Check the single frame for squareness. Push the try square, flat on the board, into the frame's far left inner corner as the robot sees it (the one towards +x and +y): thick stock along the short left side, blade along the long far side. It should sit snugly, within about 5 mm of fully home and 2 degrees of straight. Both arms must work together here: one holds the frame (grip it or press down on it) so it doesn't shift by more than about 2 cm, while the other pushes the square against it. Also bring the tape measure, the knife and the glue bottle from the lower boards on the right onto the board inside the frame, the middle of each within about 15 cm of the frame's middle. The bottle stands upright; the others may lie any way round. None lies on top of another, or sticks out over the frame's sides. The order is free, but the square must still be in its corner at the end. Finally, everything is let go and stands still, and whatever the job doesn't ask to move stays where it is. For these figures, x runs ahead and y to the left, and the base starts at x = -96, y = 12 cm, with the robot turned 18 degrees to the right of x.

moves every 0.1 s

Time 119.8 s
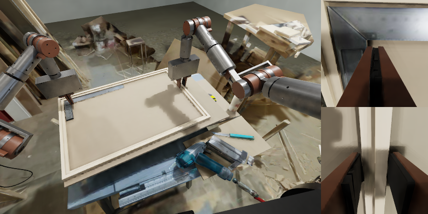C548 R531633408501600501590499543023e573583348 L398632377499600500590501544000e373591312 E489549

L501503500
L500505500
L500505499
L499504500
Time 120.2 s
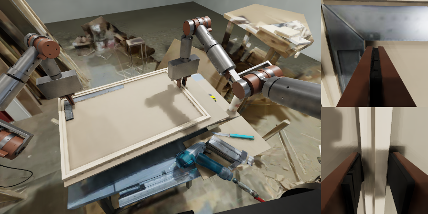C548 R531633408501600501590499543023e573583348 L399633377499600500590501544000e374592312 E489549

L499504500
L499504500
L500503500
L499501501
